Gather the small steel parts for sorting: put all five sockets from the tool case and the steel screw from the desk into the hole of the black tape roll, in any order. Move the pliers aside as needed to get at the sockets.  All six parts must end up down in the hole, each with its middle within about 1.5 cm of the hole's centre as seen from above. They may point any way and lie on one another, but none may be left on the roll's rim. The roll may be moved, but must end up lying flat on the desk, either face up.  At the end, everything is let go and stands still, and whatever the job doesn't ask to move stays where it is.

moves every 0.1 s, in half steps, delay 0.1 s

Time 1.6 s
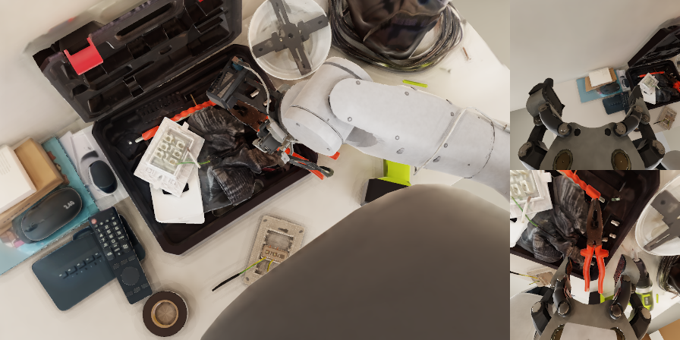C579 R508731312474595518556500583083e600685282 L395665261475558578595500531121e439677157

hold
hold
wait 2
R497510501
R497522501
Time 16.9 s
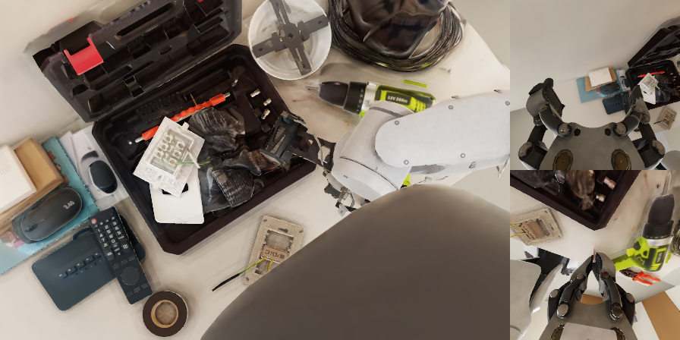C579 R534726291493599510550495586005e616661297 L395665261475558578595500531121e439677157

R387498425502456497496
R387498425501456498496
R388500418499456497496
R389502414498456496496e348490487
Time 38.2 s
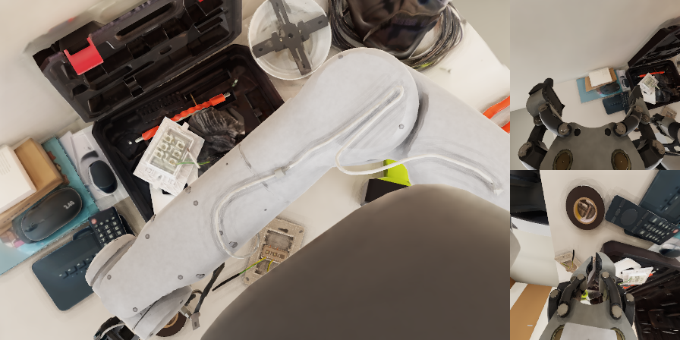C579 R471731248501600502425499567005e529638289 L395665261475558578595500531121e439677157

R466566427495500504497
R486568465
R497552486e503552476
R498526499e507536493
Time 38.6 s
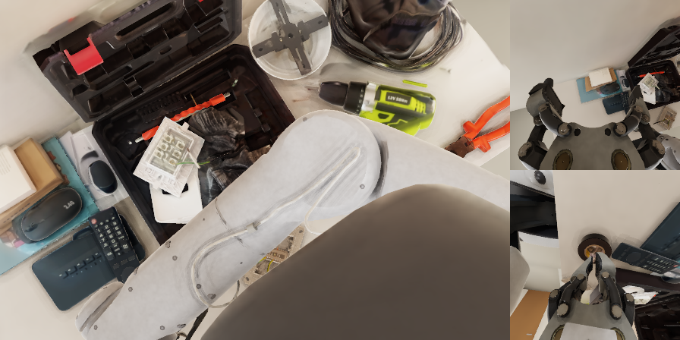C579 R465742235499600500426499567004e523646278 L395665261475558578595500531121e439677157

R503508495
R498498503
R497498505
R498498503
R498498503
R498498503
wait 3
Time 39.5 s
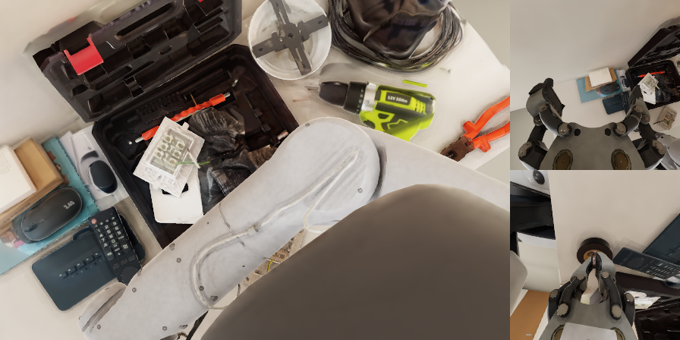C579 R465744235499600499426500567004e524650277 L395665261475558578595500531121e439677157

hold
R500498500500500500514
R500498500500500500513
R502474501500500500509
R502450501
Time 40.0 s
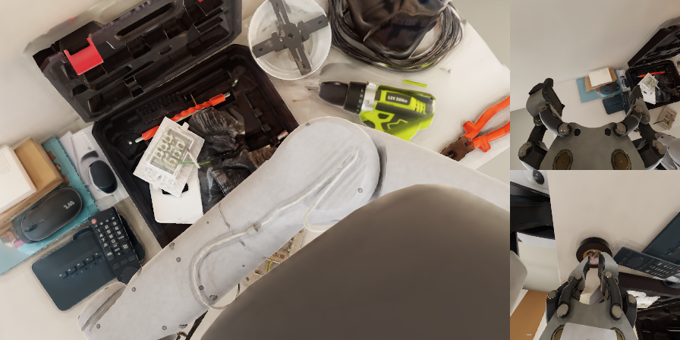C579 R465743235499600500426500567015e525649278 L395665261475558578595500531121e439677157

R516432531
R536426560503502499500e536460570
R556452596505506496500e555464582
R566482605502506497500
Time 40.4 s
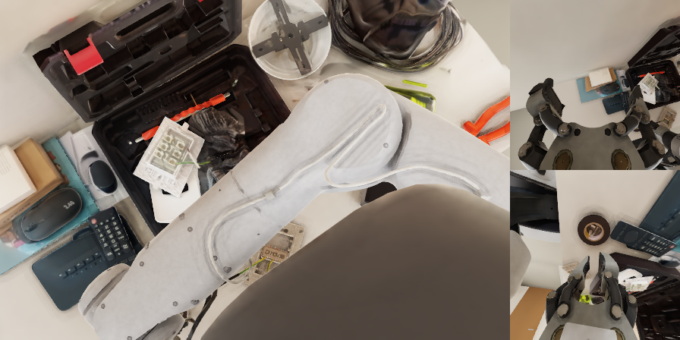C579 R469732241500600501426500567016e528644286 L395665261475558578595500531121e439677157

R575498618505506496500
R578500617505506496500
R576498616505508496500
R576498616506508494500e577458550
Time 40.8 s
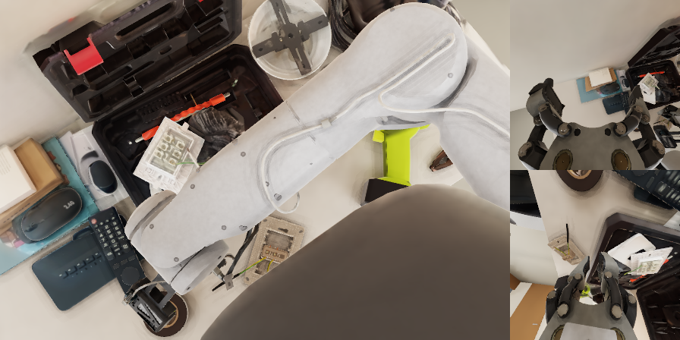C579 R485729265503600503429500570016e544638302 L395665261475558578595500531121e439677157

R576500616506506494500e577456543
R576498616506506494500
R577498614505508496500
R577498614505508496500
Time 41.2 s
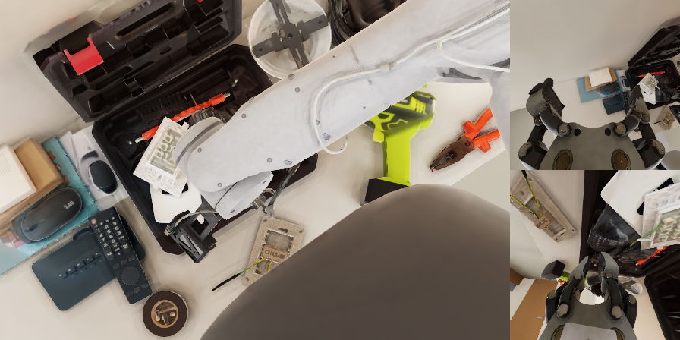C579 R500729289507600507431500573016e560631311 L395665261475558578595500531121e439677157

R570518600503508495500
R557538585502506497500
R537550547
R519552514
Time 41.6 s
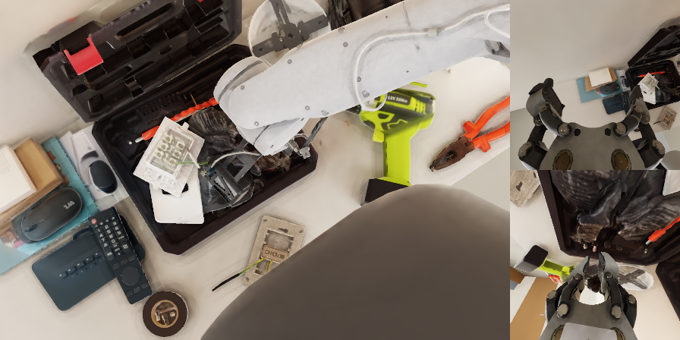C579 R511733308509599509434499575016e572630314 L395665261475558578595500531121e439677157

R507532497
R505512496
R499502497
R499502497
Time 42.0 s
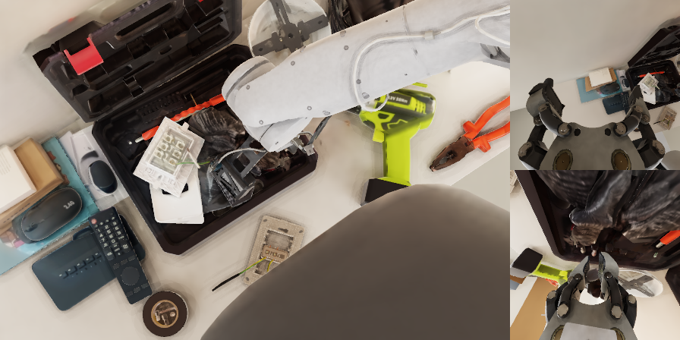C579 R513738309510599509434500575016e572633314 L395665261475558578595500531121e439677157

R500502496
R500502496
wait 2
R501510498
R501518498
R502522501
R501522503
R502514501500502500484
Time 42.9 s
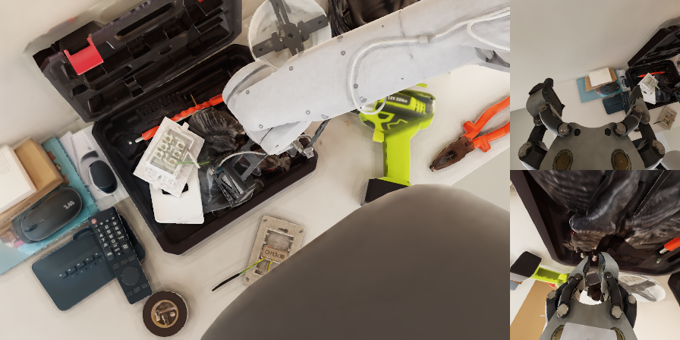C579 R513741308510599509434500575016e571634313 L395665261475558578595500531121e439677157

R502506501500502500484
R499480502502500501495
R500456500500500500495
R482432479499500502495
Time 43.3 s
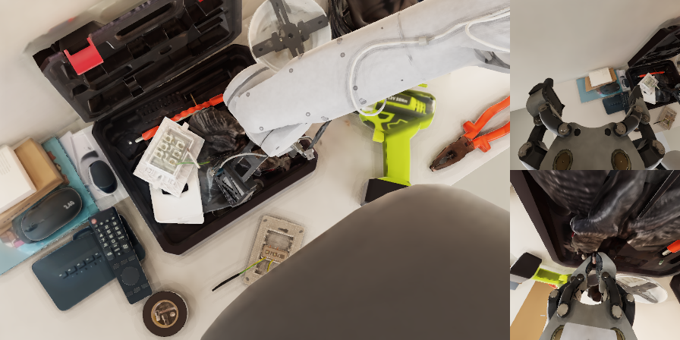C579 R514740308510599508434501575006e571634313 L395665261475558578595500531121e439677157

R465422462
R445450430500496504495
R431478410499494506495
R429496394497492505495
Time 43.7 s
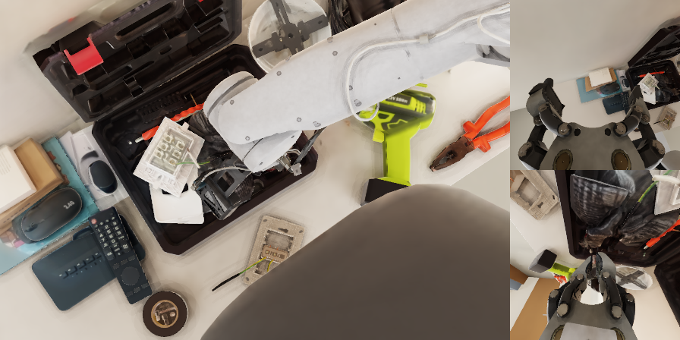C579 R506729298508599508434500575006e567629313 L395665261475558578595500531121e439677157

R430500393495492504495
R430502393495494504495
R429500394497494505495
R429500392495494504495
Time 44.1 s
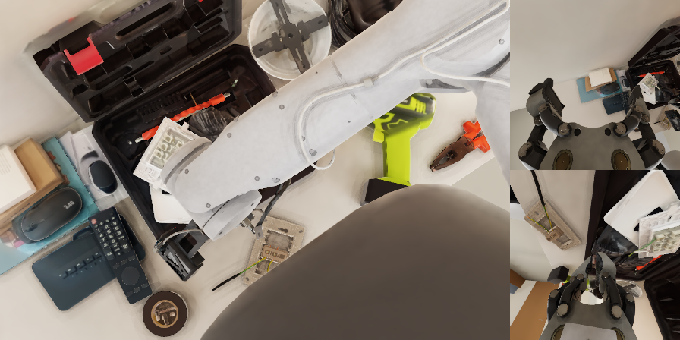C579 R492729277505600505431500573006e551633307 L395665261475558578595500531121e439677157

R427500393495494504495
R429502394495494504495
R430500393495494504495
R430508393495496504495e430518428
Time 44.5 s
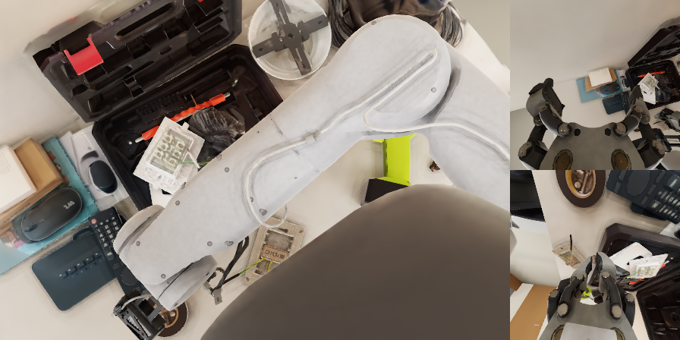C579 R478730256502600502429500570006e536638296 L395665261475558578595500531121e439677157

R432514394495496504495
R450544422
R468572445499498502495
R490568475
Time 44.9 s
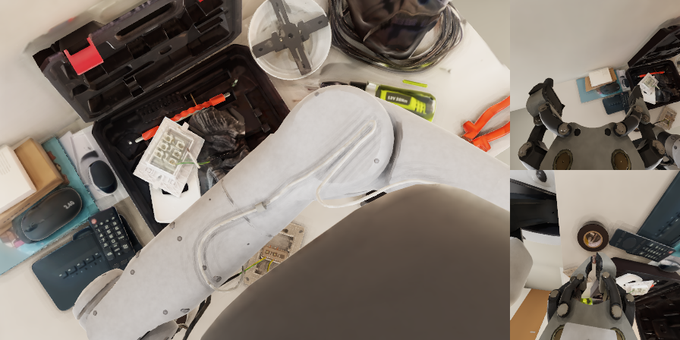C579 R466736238499600500427500569006e525643282 L395665261475558578595500531121e439677157

R499550490e503544480
R500524500e507530493
R503508495
hold
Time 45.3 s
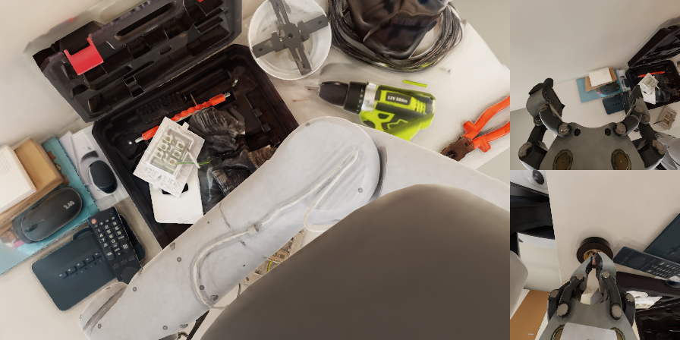C579 R465744235499600500427500568006e524650277 L395665261475558578595500531121e439677157

R500500504
R500500504
R500500504
hold
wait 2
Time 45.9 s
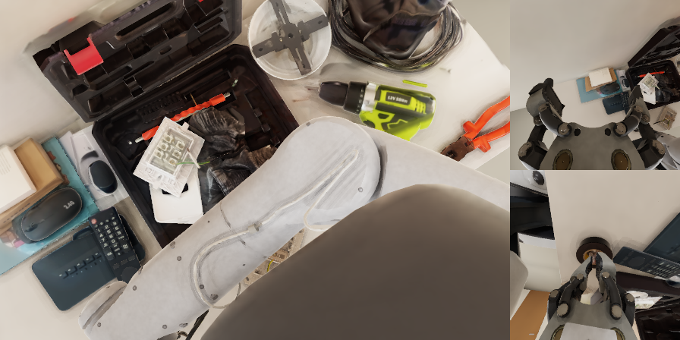C579 R465744235499600500427500568006e524651277 L395665261475558578595500531121e439677157

hold
R500498500500500500514
R500498500500500500511
R500474500500500500507
R502450501
R516430527
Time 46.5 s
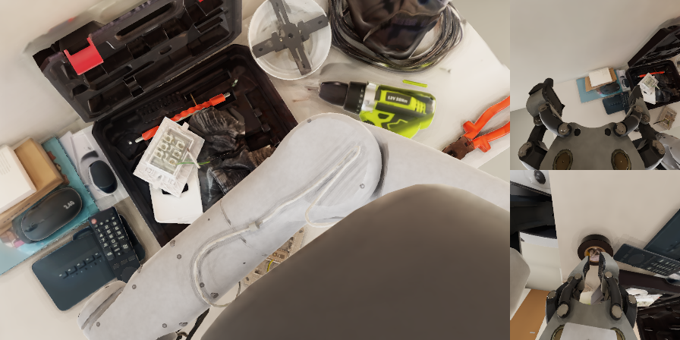C579 R466743235500600500427500568016e524650278 L395665261475558578595500531121e439677157

R534422552499498502500
R555450586500496504500e567464593
R569480605499496506500
R581496612496498502500
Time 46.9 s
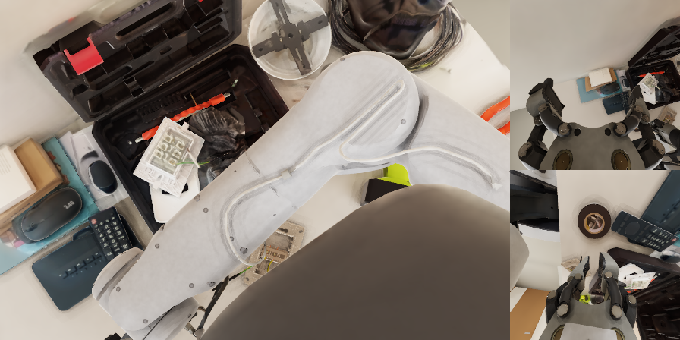C579 R472730244498600499425500566016e531642291 L395665261475558578595500531121e439677157

R580498614497498501500
R581498612499498502500
R582498610499498502500
R582498610497498501500
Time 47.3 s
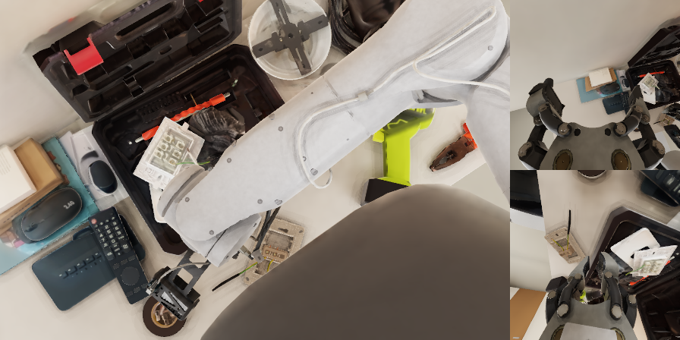C579 R488729266497600496423500564016e552638307 L395665261475558578595500531121e439677157

R580498609496498502500
R580496609
R583498609499500502500e620500511
R571518594e599518503
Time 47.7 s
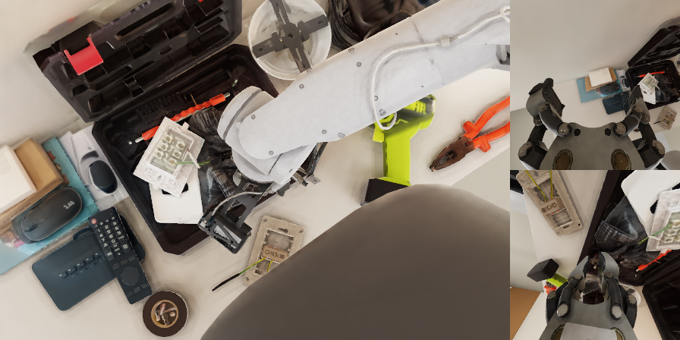C579 R506729290495600494420500560016e576634314 L395665261475558578595500531121e439677157

R559540575496502502500
R537548539
R518548516
R505528496
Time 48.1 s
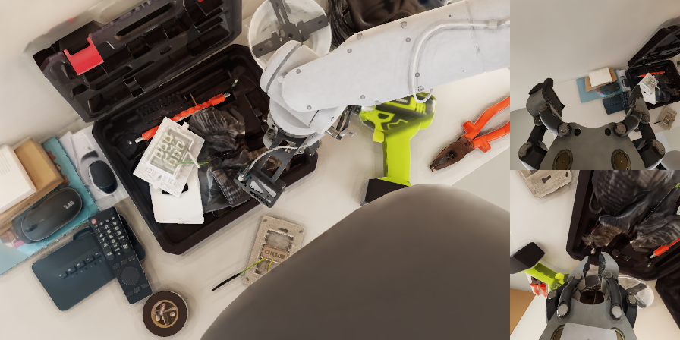C579 R515736303494600493420499560016e589637314 L395665261475558578595500531121e439677157

R502510497
hold
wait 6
R501510498
R501518498
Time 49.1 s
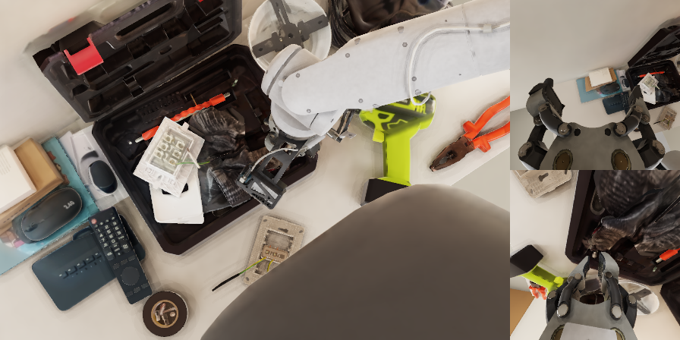C579 R516738303494600493420500560016e589638314 L395665261475558578595500531121e439677157

R502522497
R501522498
R501514498500500500484
R501506498500500500484
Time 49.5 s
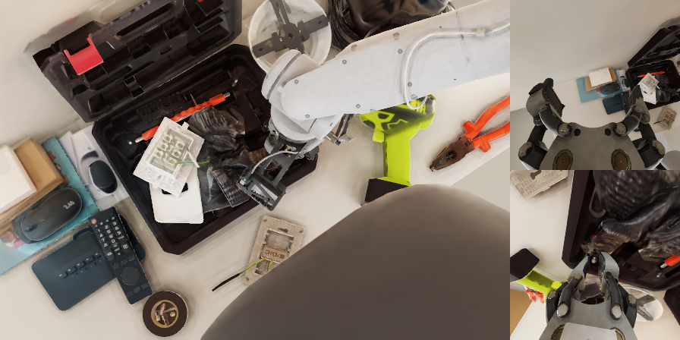C579 R515742303494600493420499560012e588640313 L395665261475558578595500531121e439677157

R502502497498500499494
R502502497498500499494
R502502497500500500494
R502502497
R502502497
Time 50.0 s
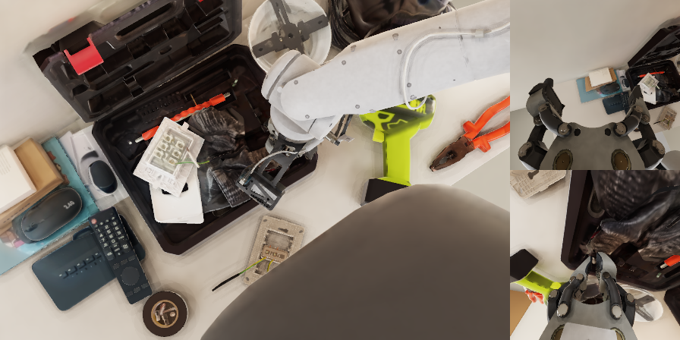C579 R515742303494600493420499560007e588641313 L395665261475558578595500531121e439677157

R504502498
R504502498
R504502498
R504502498
R502476497
R500452496
R473430479
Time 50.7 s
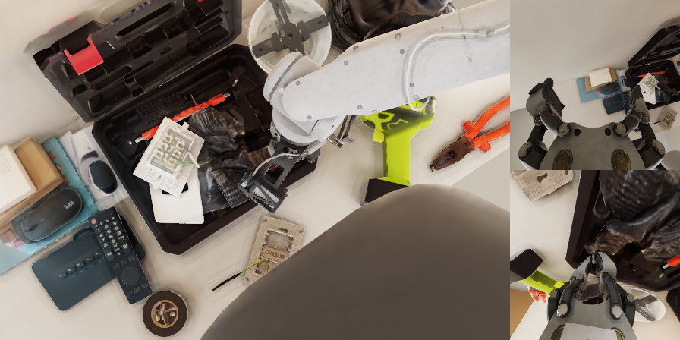C579 R517740301495600492420501560007e588640314 L395665261475558578595500531121e439677157

R450420455
R427448421504496500494
R415478407506496499494
R412494391503496499494e392534484
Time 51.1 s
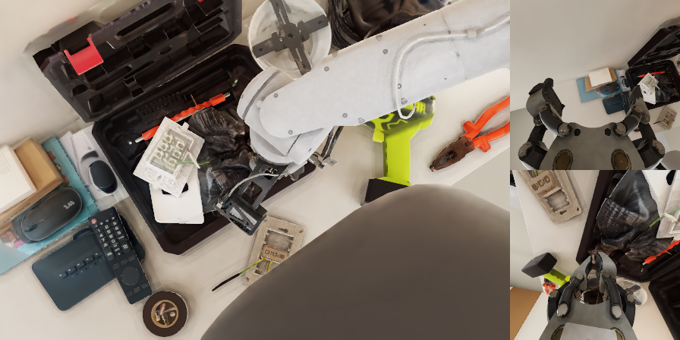C579 R509730293495600494422500562007e582635314 L395665261475558578595500531121e439677157

R412498391504496500494e390538472
R414498385
R413496387503496499494
R413496389
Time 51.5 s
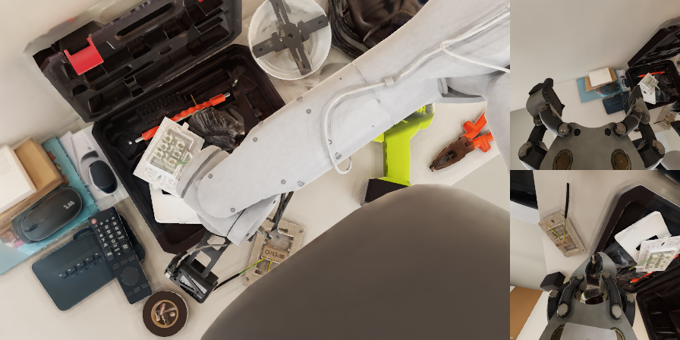C579 R493730271497600496421500561007e560642310 L395665261475558578595500531121e439677157

R413498387503496499494
R415502388504498498494e386502415
R415504388e393500403
R433536415
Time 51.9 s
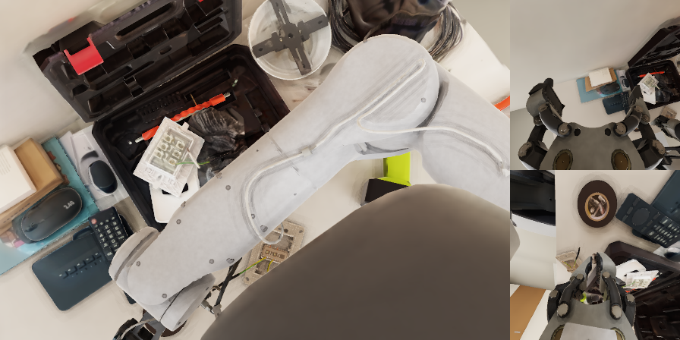C579 R474731247499600498421501561007e536646294 L395665261475558578595500531121e439677157

R453568435503498499494
R481568467
R492550483
R496524500
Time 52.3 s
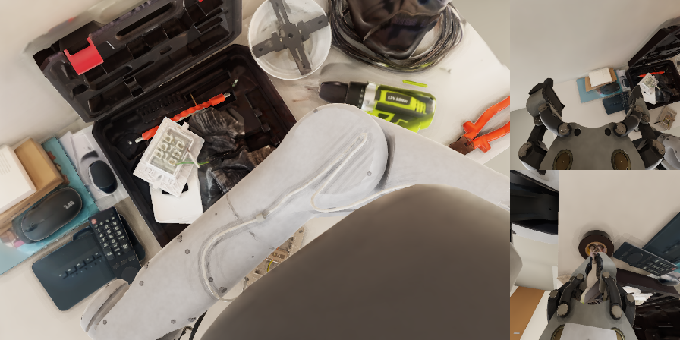C579 R467741236500600499420500560007e526651280 L395665261475558578595500531121e439677157

R497506501
R496496500
R496496500
R496496500
R496496500
R497498501
hold
R497498501499500502514
R497496501500500500514
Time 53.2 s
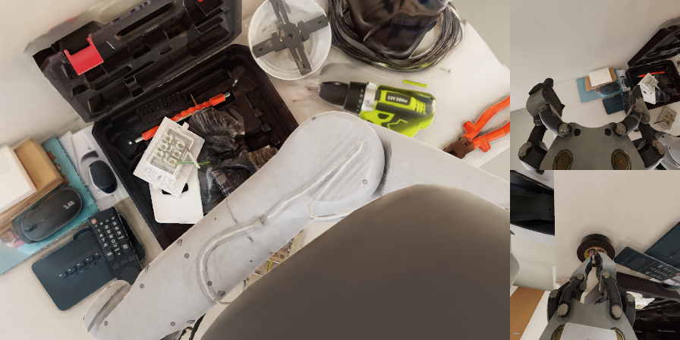C579 R466744236500600500420500560008e526652279 L395665261475558578595500531121e439677157

R501472503500500500510
R501450503
R510426518
R523414535
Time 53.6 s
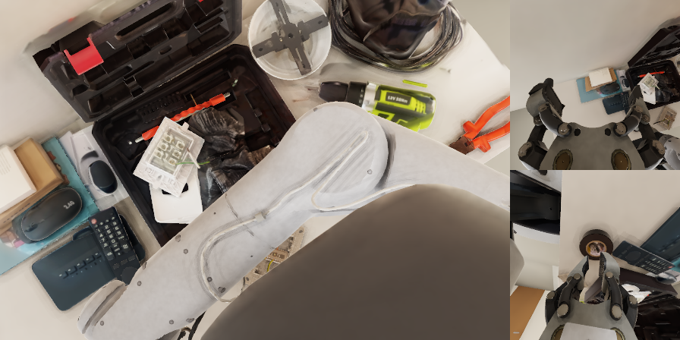C579 R467737236500600499420500560019e527649281 L395665261475558578595500531121e439677157

R524434541
R520458536
R513482520
R504494509e500480507
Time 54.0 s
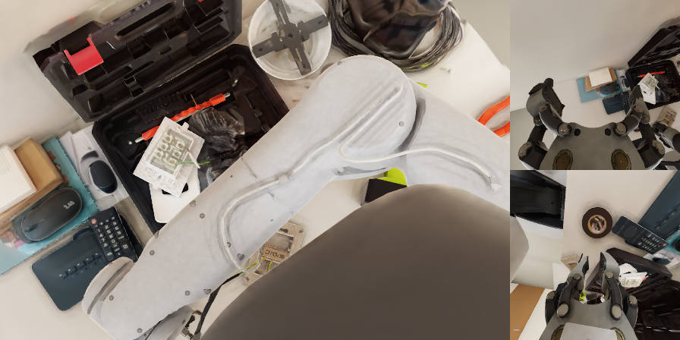C579 R471726242499600499420500560019e531642290 L395665261475558578595500531121e439677157

Re497482501
R501500506
hold
hold
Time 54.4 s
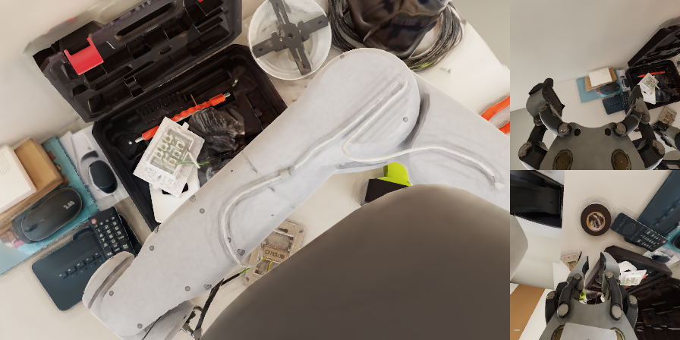C579 R471725243499600499420500560019e531640290 L395665261475558578595500531121e439677157

hold
hold
hold
hold
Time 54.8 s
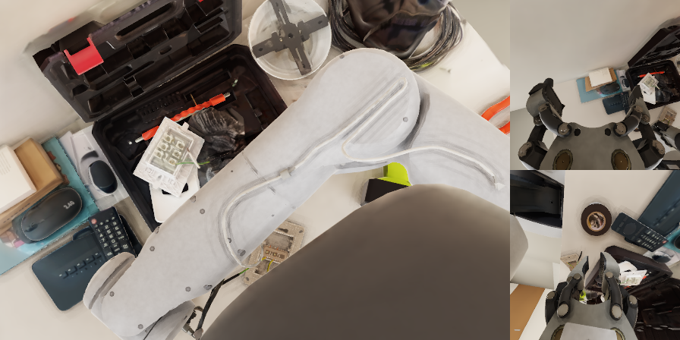C579 R471725243499600499420500560019e531640290 L395665261475558578595500531121e439677157

hold
hold
hold
hold
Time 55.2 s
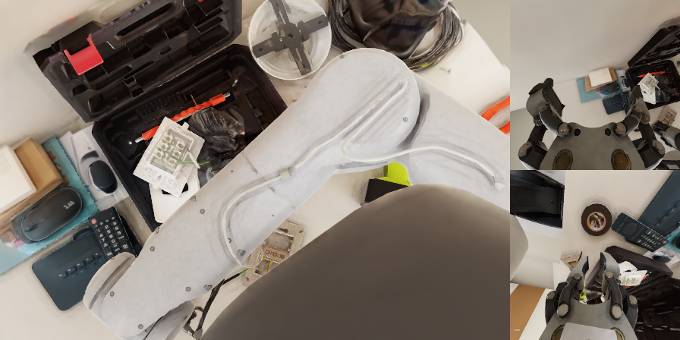C579 R472725243499600499420500560019e531640290 L395665261475558578595500531121e439677157

hold
hold
hold
hold
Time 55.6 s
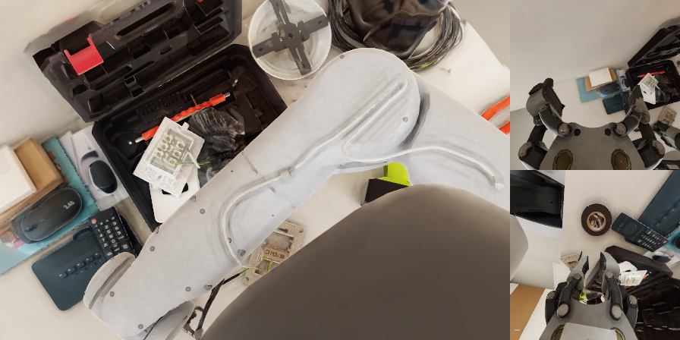C579 R472725243499600499420500560019e531640290 L395665261475558578595500531121e439677157

done
